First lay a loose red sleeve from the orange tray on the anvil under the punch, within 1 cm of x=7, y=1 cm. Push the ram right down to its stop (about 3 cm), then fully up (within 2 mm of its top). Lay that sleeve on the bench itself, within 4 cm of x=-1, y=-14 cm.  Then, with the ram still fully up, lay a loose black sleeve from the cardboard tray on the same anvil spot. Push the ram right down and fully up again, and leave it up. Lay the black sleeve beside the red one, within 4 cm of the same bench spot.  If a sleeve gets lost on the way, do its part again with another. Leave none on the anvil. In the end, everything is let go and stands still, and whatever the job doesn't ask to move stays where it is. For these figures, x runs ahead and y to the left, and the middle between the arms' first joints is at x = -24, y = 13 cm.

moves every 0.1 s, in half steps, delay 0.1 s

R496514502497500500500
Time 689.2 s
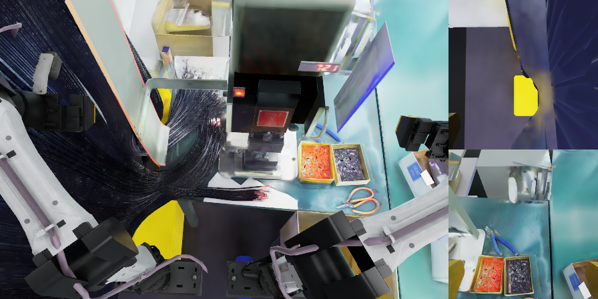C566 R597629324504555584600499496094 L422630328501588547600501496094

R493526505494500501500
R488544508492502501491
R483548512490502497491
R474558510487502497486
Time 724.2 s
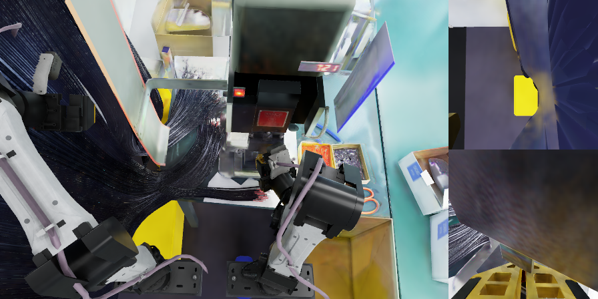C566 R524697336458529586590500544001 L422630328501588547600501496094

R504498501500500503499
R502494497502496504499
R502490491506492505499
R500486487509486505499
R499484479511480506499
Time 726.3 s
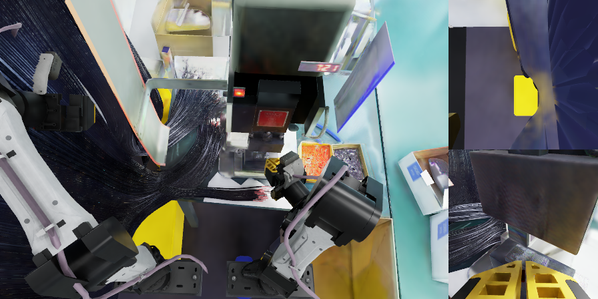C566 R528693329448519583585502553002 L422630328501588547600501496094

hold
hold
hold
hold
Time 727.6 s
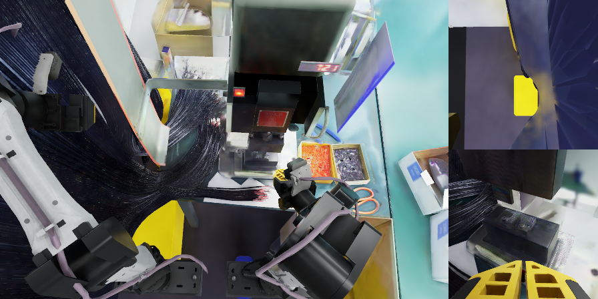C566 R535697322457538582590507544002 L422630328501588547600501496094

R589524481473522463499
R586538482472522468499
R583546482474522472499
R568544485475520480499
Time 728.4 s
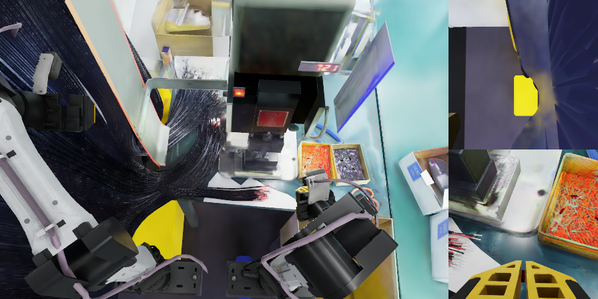C566 R554711315481565573597503522002 L422630328501588547600501496094

R530530501494508495499
R524526501494508498499
R517522501496506499499
R515518504
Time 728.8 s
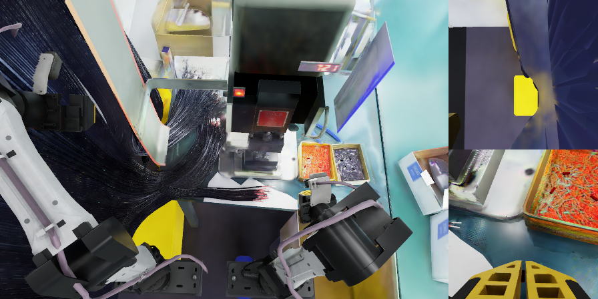C566 R557717314484568571598503519002 L422630328501588547600501496094

R512516504
R509516505
R508510503
R508510503500502500499
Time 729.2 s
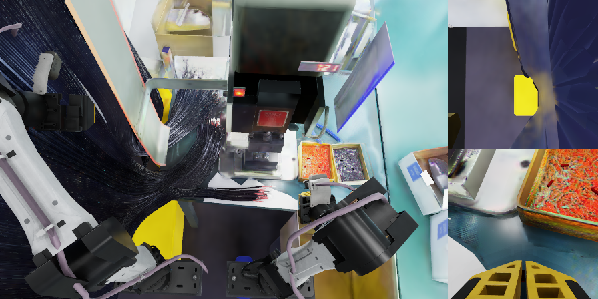C566 R557720314485568571598502518002 L422630328501588547600501496094

R509510505
R506508505
R506504505
R508498506
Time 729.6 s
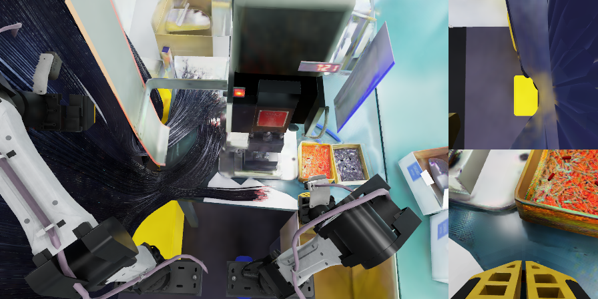C566 R557722314485568571598502518002 L422630328501588547600501496094

R506498505
R506498505
R506498505
R506498505
R505498504
hold
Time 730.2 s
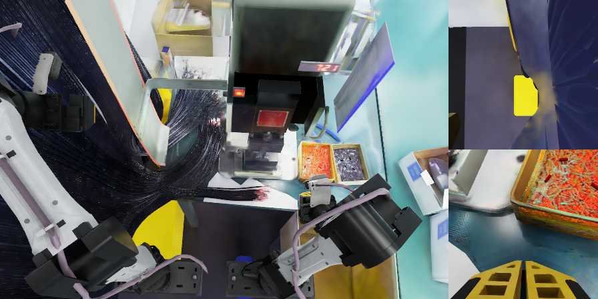C566 R558722315486568572598502518002 L422630328501588547600501496094

hold
hold
hold
R500500500501500498514
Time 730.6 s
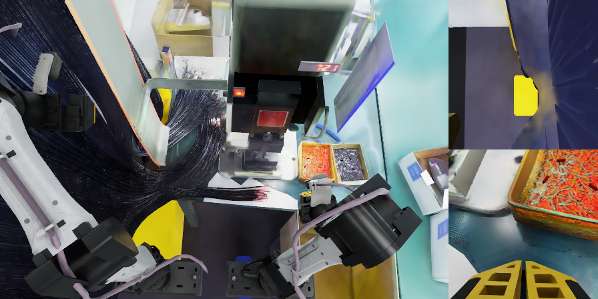C566 R558722315486568572598502517002 L422630328501588547600501496094

R503498500501500498512
R502498501501500498508
R502496501
R508486506503500492500
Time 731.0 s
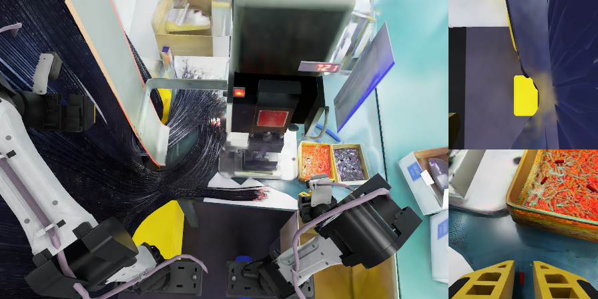C566 R559721315486568572598501517013 L422630328501588547600501496094

R515474510506500489500
R513456510506500489500
R508440512507498491500
R508426512505498491500
R510420513505498491500
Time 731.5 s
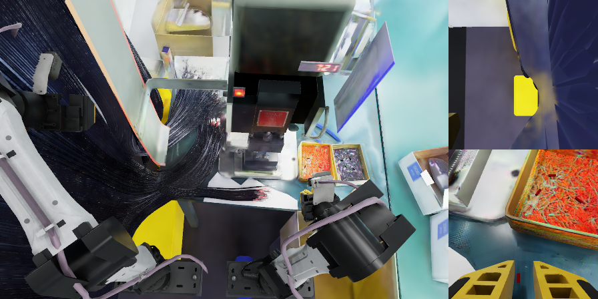C566 R559716315488568572599499517013 L422630328501588547600501496094

R522430520503494487500
R533448523498492486500
R550474527491488485500
R563490530487482482500
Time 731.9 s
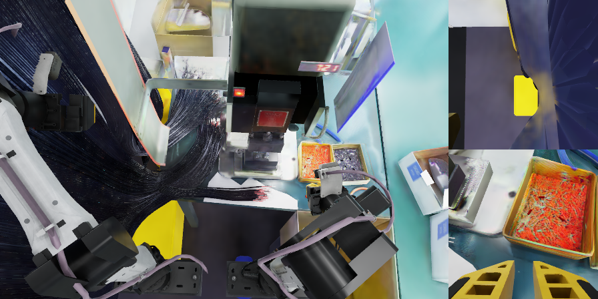C566 R562707317487569571598499518013 L422630328501588547600501496094

R577504535483480479500
R578516534479478481500
R575518531479478481500
R569516532481478482500
